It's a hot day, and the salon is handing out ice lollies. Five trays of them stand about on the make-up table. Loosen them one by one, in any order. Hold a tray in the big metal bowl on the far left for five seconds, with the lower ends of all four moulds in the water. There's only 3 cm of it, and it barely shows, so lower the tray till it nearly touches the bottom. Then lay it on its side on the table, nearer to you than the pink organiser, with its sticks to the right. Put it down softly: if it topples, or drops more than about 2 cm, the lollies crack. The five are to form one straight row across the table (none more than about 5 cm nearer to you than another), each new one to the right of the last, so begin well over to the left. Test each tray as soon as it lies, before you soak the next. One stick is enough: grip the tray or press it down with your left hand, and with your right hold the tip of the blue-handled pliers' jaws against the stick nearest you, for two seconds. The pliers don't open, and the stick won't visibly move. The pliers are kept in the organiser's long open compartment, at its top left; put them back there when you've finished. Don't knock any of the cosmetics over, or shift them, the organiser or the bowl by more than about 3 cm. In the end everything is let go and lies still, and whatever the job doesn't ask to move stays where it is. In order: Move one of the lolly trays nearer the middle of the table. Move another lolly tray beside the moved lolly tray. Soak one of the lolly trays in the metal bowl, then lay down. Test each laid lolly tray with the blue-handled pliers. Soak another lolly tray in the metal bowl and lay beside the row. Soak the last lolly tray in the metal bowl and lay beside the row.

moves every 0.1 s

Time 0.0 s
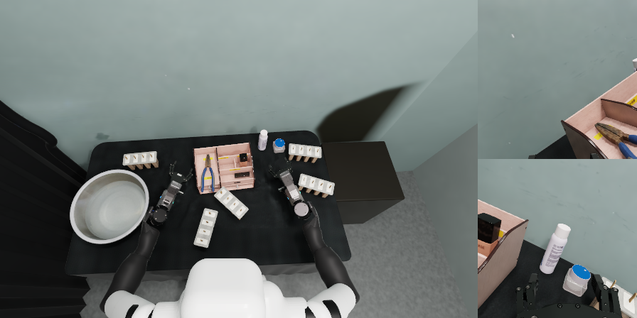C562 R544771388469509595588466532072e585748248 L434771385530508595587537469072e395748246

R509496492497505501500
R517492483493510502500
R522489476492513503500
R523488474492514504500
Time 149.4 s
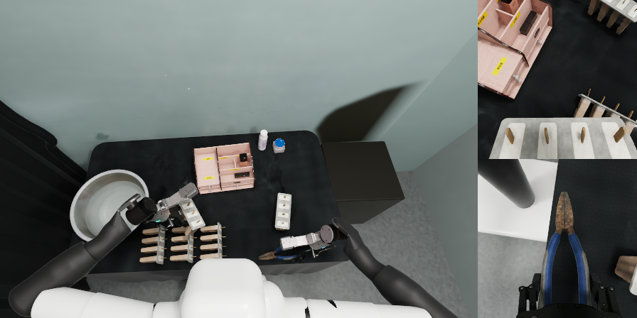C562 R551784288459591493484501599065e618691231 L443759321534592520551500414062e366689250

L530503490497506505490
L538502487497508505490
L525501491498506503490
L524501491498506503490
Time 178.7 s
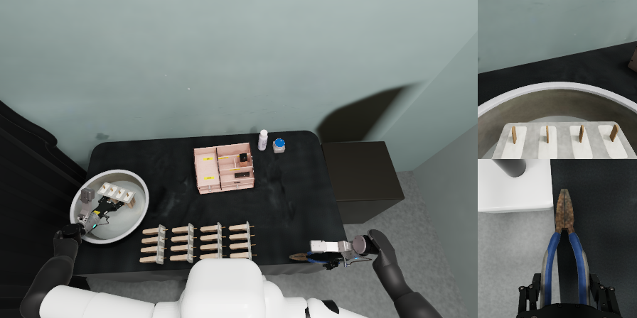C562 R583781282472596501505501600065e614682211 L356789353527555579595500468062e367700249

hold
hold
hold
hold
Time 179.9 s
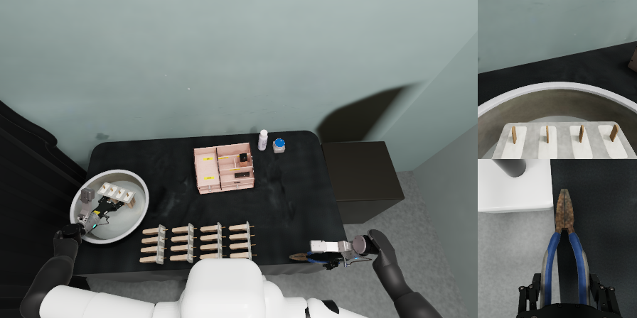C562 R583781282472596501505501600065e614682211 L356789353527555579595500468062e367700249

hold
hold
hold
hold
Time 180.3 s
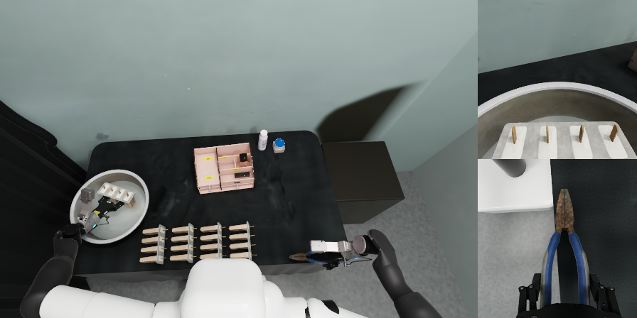C562 R583781282472596501505501600065e614682211 L356789353527555579595500468062e367700249

hold
hold
hold
hold
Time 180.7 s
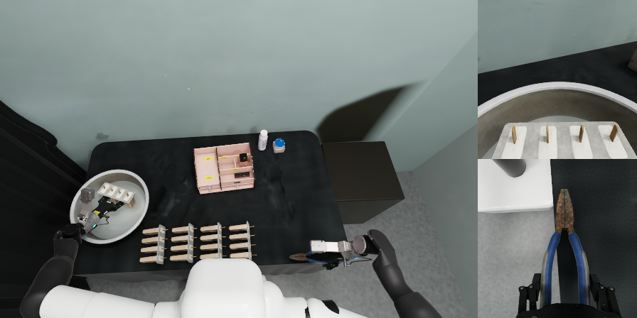C562 R583781282472596501505501600065e614682211 L356789353527555579595500468062e367700249

hold
hold
hold
hold
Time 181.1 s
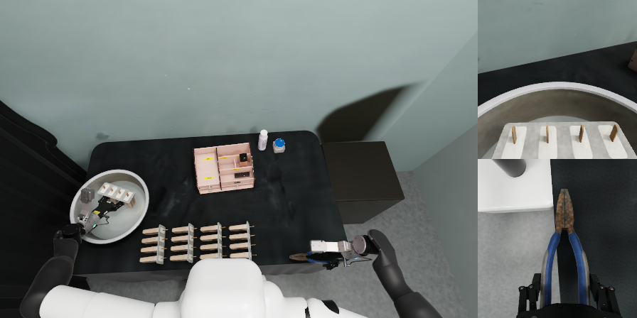C562 R583781282472596501505501600065e614682211 L356789353527555579595500468062e367700249

hold
hold
hold
hold
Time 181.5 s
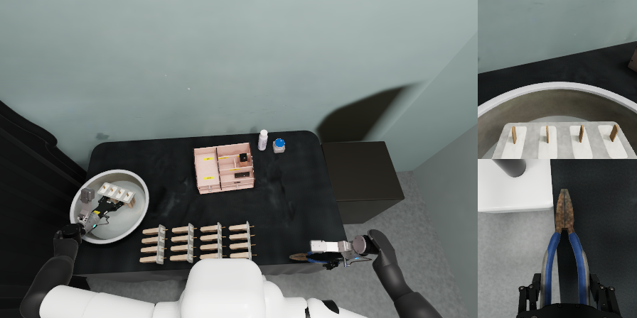C562 R583781282472596501505501600065e614682211 L356789353527555579595500468062e367700249

hold
hold
hold
hold
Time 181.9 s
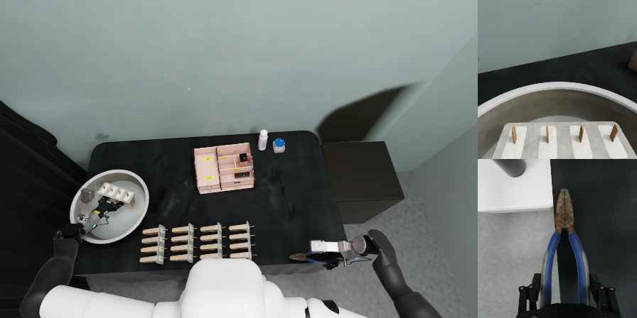C562 R583781282472596501505501600065e614682211 L356789353527555579595500468062e367700249

hold
hold
hold
hold
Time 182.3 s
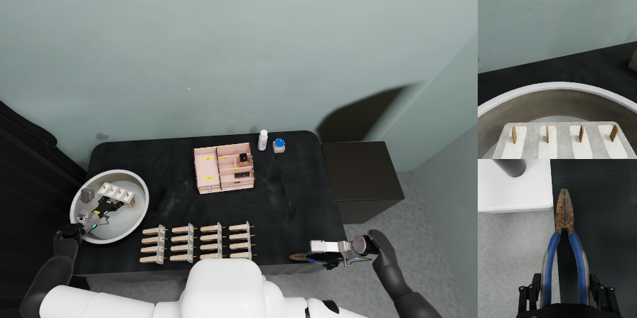C562 R583781282472596501505501600065e614682211 L356789353527555579595500468062e367699248

hold
hold
L500485500
L500470500
L509456499500501501490
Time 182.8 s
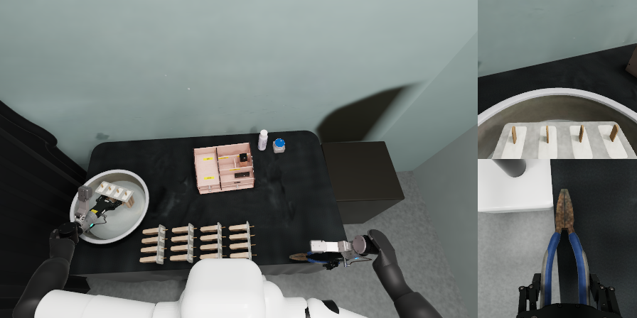C562 R583781282472596501505501600065e614682211 L356782352527556578595500468062e366696244

L520452497498504501490
L534452495497508501490
L541454493497509502490
L541465493497509501490
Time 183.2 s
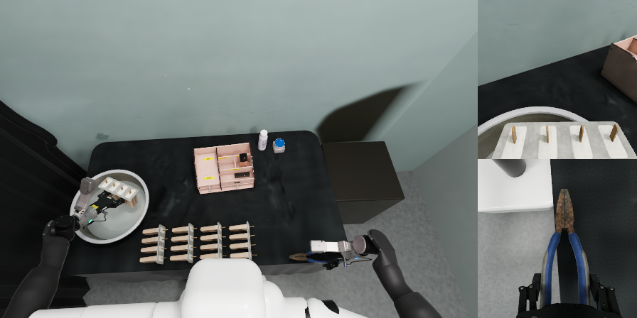C562 R583781282472596501505501600065e614682211 L369766349533562571591500458062e365688233

L536474494498508501490
L533481493498507501490
L523487495499505501490
L524491495498505501490
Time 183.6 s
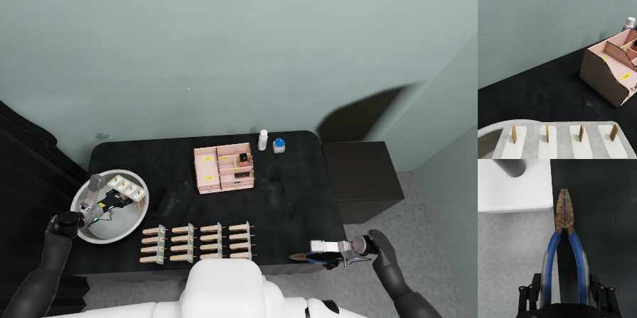C562 R583781282472596501505501600065e614682211 L381759346538565566587500451062e365686228

L530494492497505502490
L538492492497507502490
L526494494498505501490
L525496495499505501490
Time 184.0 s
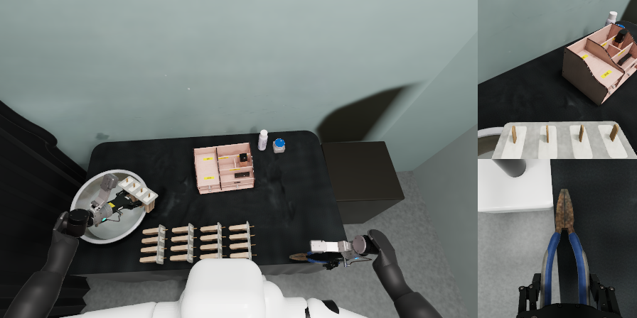C562 R583781282472596501505501600065e614682211 L393757343541568561583500444062e365686227

L530499492498506502490
L538499491497507502490
L526499494498504502490
L526499495499505501490
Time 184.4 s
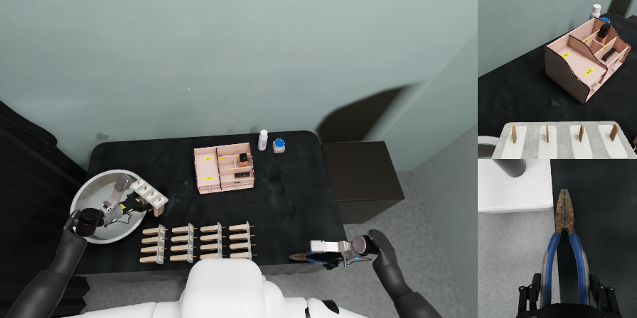C562 R583781282472596501505501600065e614682211 L404757339543571556579500439062e365686227

L532500493498506502490
L539500491497507502490
L528499494498506501490
L527499494499505502490
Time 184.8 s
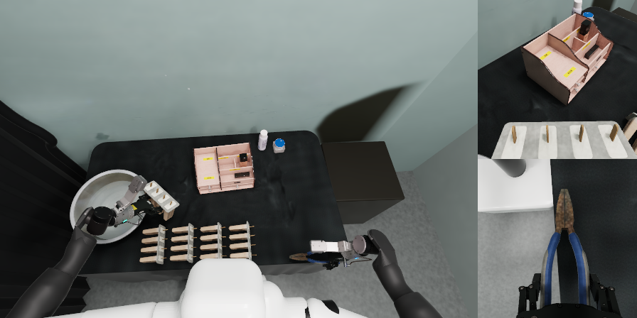C562 R583781282472596501505501600065e614682211 L415757336545574550574500433062e365686229

L532499493498506503490
L541499490497508502490
L527499495499505501490
L527499494499505502490
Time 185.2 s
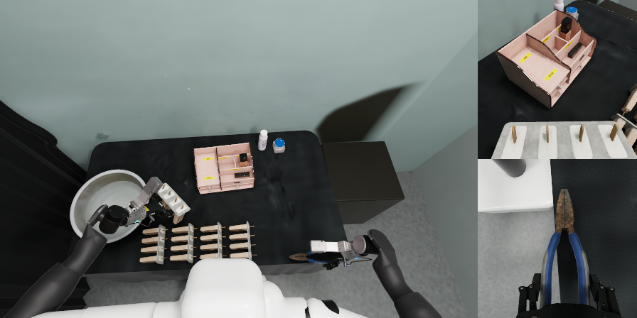C562 R583781282472596501505501600065e614682211 L427757333547576545570500428062e365687232

L531500492498506503490
L540499490498508502490
L527499494498505501490
L528499493498505502490
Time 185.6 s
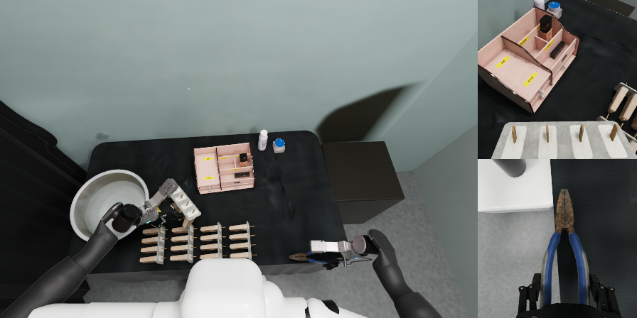C562 R583781282472596501505501600065e614682211 L439757329546580538564500423062e365689238

L532500493499506503490
L540499490498508502490
L527499493499505502490
L527498493499505502490e503512519
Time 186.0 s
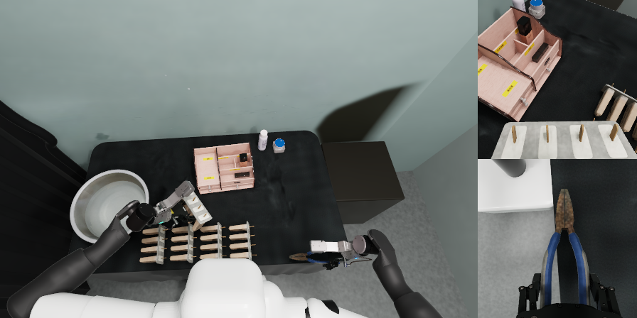C562 R583781282472596501505501600065e614682211 L450757326546582533559500419062e366691247

L532500492498506503490e505514526
L540501489498508502490
L528501492499506501490
L528499493499505502490
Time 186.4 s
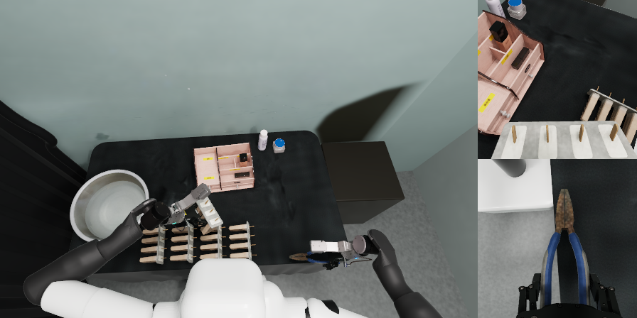C562 R583781282472596501505501600065e614682211 L462757323545585528552500415062e369696257

L532500492498506503490
L539499489498508502490
L526499494499505502490
L527499494500505502490e514497527
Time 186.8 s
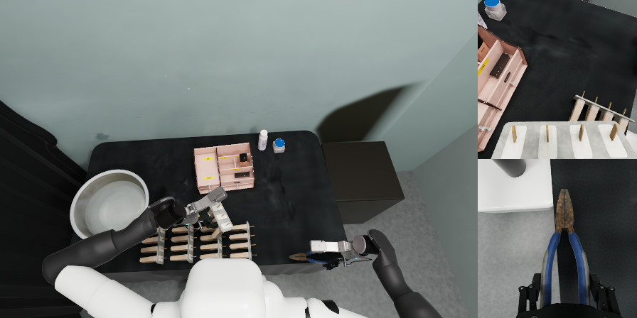C562 R583781282472596501505501600065e614682211 L474757319544587522546499411062e374699269

L532499493499506503490e519494534
L537500490499508504490
L525500495500505503490
L526500493499505502490
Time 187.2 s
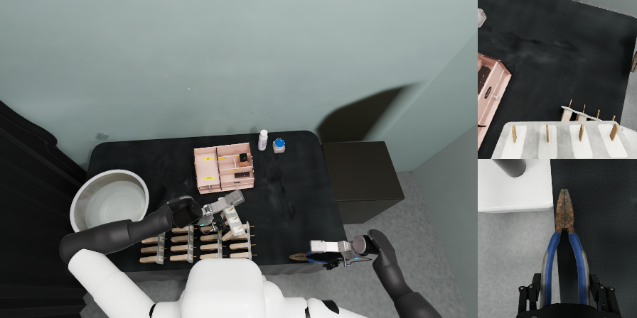C562 R583781282472596501505501600065e614682211 L485757316543589518540500408062e381698279

L531501492499506503490e526485530
L538501489499508503490e533478534
L524500495500505503490
L524503496500505503490
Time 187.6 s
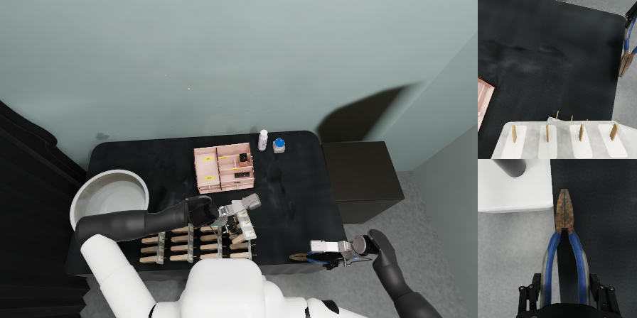C562 R583781282472596501505501600065e614682211 L498757313540591513532500405062e393692291

L530507493500506504490
L536508489499508504490e541480526
L523505493499505503490e529474516
L519509497501505504490
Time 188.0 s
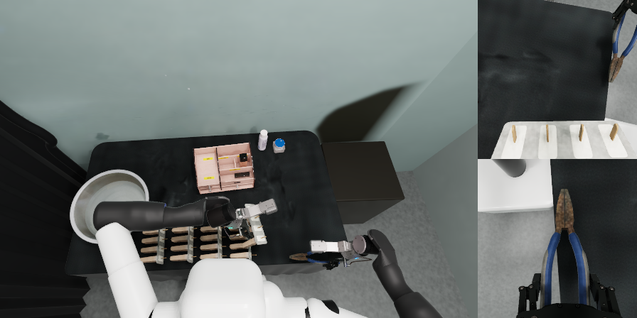C562 R583781282472596501505501600065e614682211 L509760310537592509525500403062e406687299

L525516495500506504490
L531520490499507504490e543490516
L519513494499505503490e529482509
L515515497500505504490
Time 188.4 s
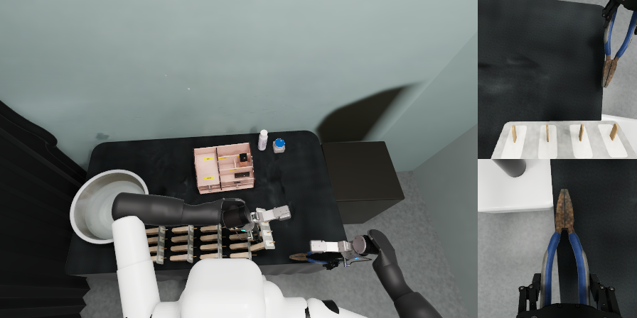C562 R583781282472596501505501600065e614682211 L518766307533594506517500402062e419683303

L519522497501505504490
L523528491499506504490e538501507
L522529491499507504490e539500505
L521529495500507504490
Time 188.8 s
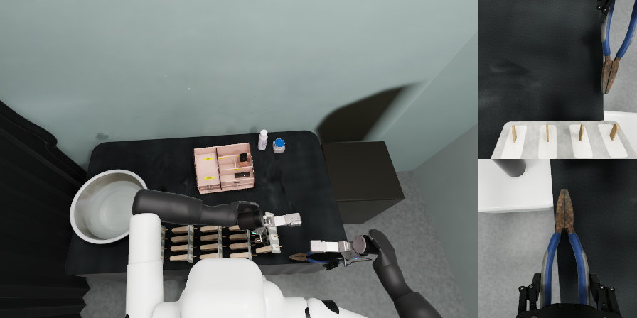C562 R583781282472596501505501600065e614682211 L526775305530595503510500400062e431684305

L519528495500506504490
L513528494500504503490
L507525495500502502490
L503522496499502501490
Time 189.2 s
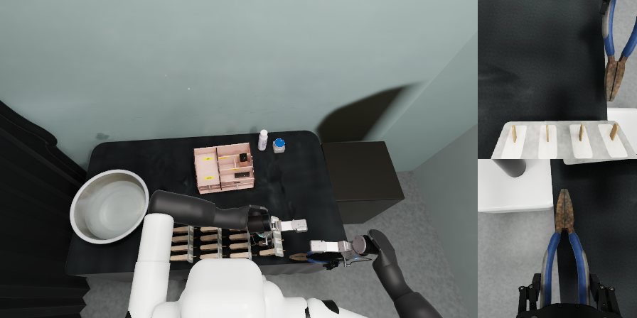C562 R583781282472596501505501600065e614682211 L531785304526597502504501400062e441689306

L502515497
L499513498
L499512498
L498511498
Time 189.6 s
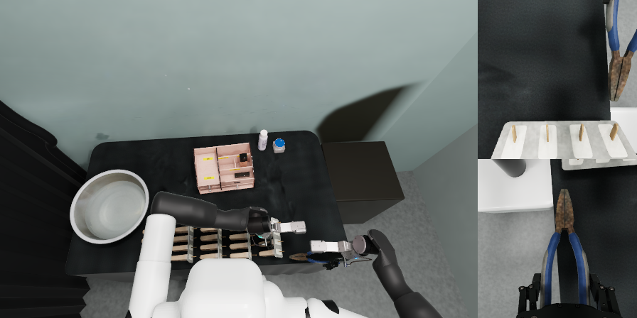C562 R583781282472596501505501600065e614682211 L531790303526597501503500400062e442692306

L499509498
L498509498
L498509498
L498509498
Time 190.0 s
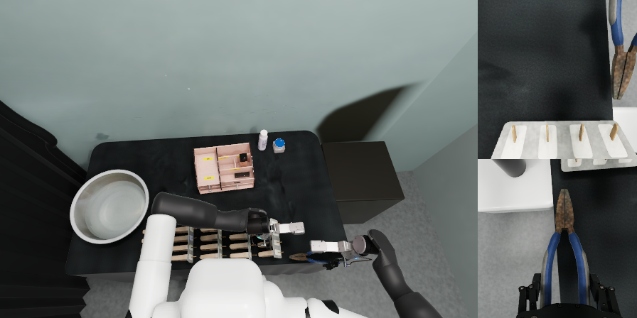C562 R583781282472596501505501600065e614682211 L531793303526597501503500400062e442693306

L499506498
L500503498
L500502499e500507500
L500502499e500507500
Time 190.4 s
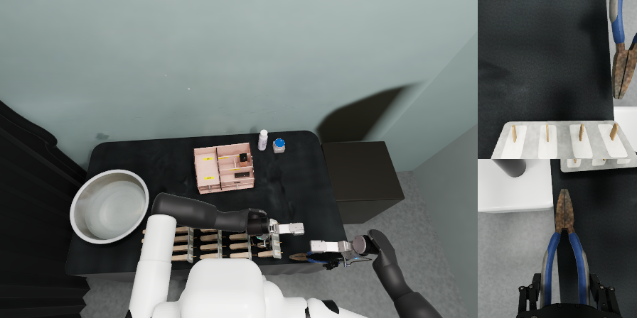C562 R583781282472596501505501600065e614682211 L531794303526597501503500400062e442694306

L500502499
hold
hold
hold
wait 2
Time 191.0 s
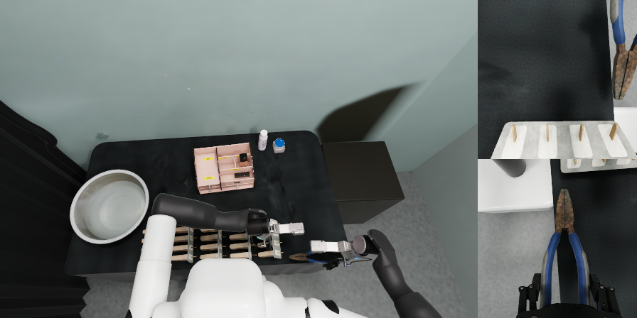C562 R583781282472596501505501600065e614682211 L531794303526596501503500400062e442695306

L500503499
L500505499
L502505499
L504506500
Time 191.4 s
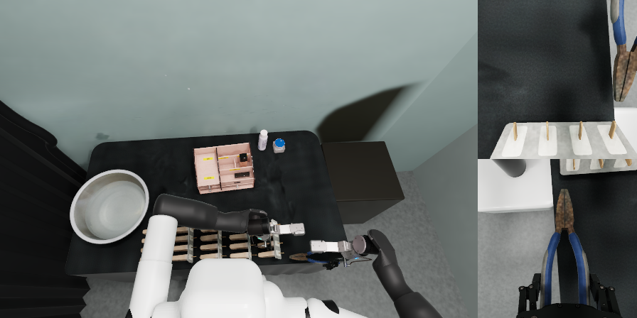C562 R583781282472596501505501600065e614682211 L532796303526596501503500400062e443696306

L503504500
L503504500
L504505500
L503504500e502509499
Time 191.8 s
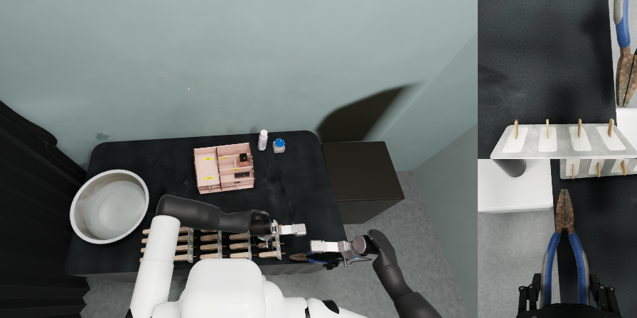C562 R583781282472596501505501600065e614682211 L533797303526597501503500400062e445698305

L502505500e500510499
L502506500
L501504501
L501503500
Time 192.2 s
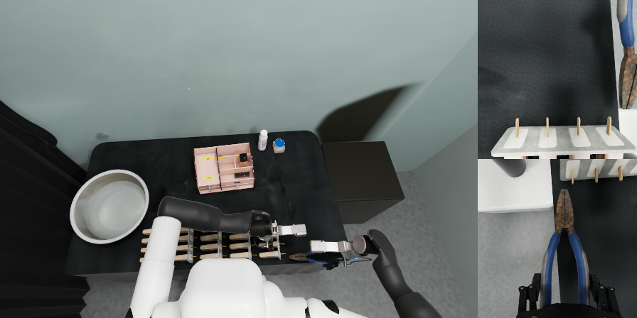C562 R583781282472596501505501600065e614682211 L534799303526597501503500400062e445700305

L501504500
L501504500
L501503500
L501503500
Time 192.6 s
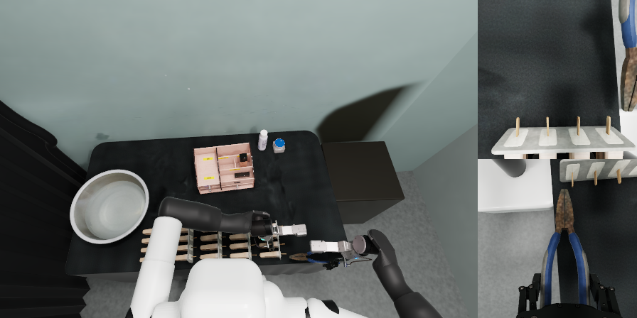C562 R583781282472596501505501600065e614682211 L534800303526597501503500400062e445701305

L500505500e499509499
L499505500e499510499
L500500500500500500490
L500500500
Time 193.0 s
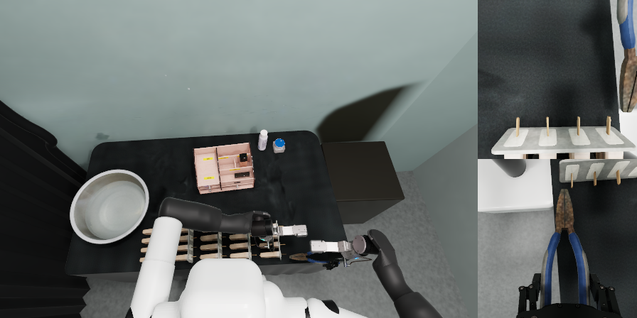C562 R583781282472596501505501600065e614682211 L535800303526597501502500400062e445701305

hold
hold
hold
L500501500
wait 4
R495500503
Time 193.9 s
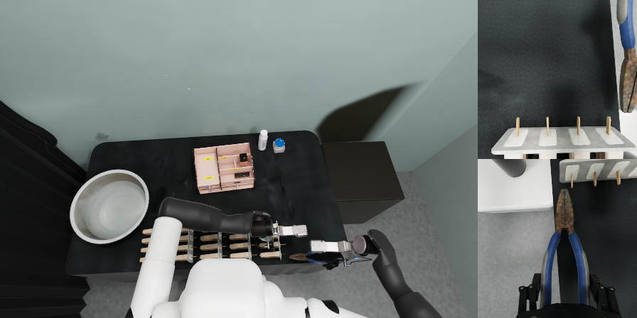C562 R583781282472596501505501600065e614682211 L535800303526596501502501400062e445701305

R491500506
R492500505
R493500506
R493501506
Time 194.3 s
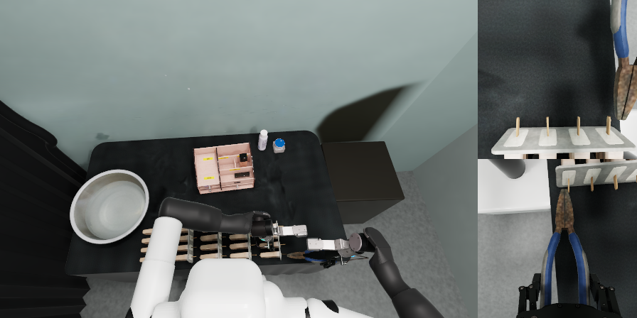C562 R580782284472596500505501600065e615683213 L535800303526596501502501400062e445701305

R492501506
R495501504
R497503502
R498505501 Le498506499
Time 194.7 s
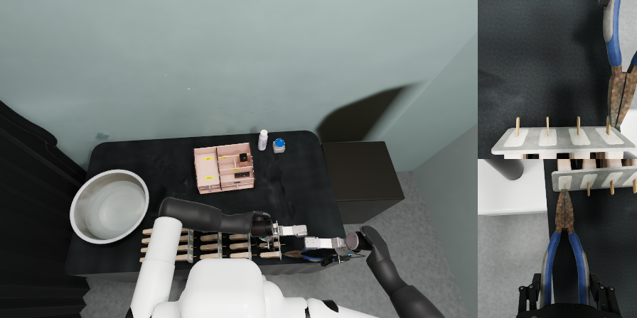C562 R579783286472596501505501600065e616683215 L535800303526596501502501400062e445702305

R499506500 Le497506499
R500506500e501496506
R500504499e501495504
R500502499
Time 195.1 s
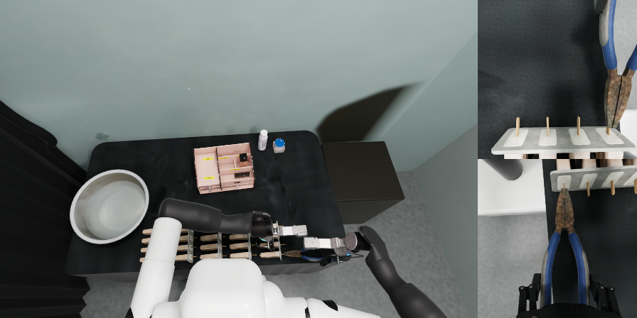C562 R578784286472596501505500600065e616682217 L535800303526596501502501400062e445703305

hold
hold
R500501499500500500508
hold
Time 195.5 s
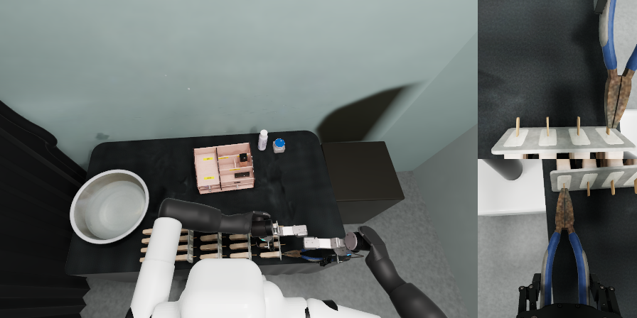C562 R578785286472596501505500600065e616682217 L535800303526596501502501400062e445703305

hold
hold
hold
R500501499
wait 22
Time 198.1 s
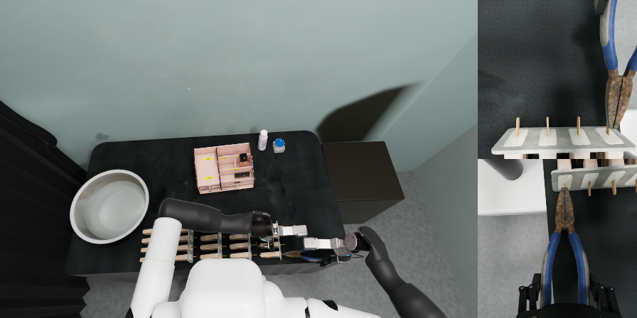C562 R578785286472596501505501600065e616682217 L535800303526596501502501400062e445703305

R500500500500500500490 L499500500500500500514
L499500500500500500511
L499501500500500500510
hold
